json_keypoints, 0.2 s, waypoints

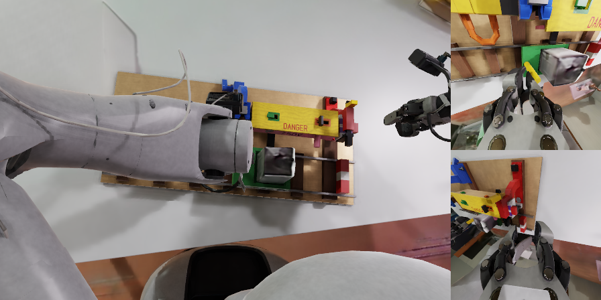R 387 -277 160, 4 37 -93, -9 -92 -37, 34. L 314 68 120, 12 -26 -96, -10 -96 25, 0. Camera 155 195 868, 23 -14 -96, -3 -99 14
{"right": {"points": [382.5, -321.8, 271.2, 389.5, -252.2, 169.9, 384.5, -302.5, 149.7]}, "left": {"points": [299.6, 99.2, 234.5, 313.5, 58.2, 122.1, 315.5, 77.5, 117.1]}}

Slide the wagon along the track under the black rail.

{"right": {"points": [382.6, -321.8, 271.2, 389.7, -251.8, 170.1, 384.6, -303.0, 149.5]}, "left": {"points": [295.6, 75.2, 232.9, 309.3, 30.4, 122.0, 311.2, 49.5, 116.3]}}
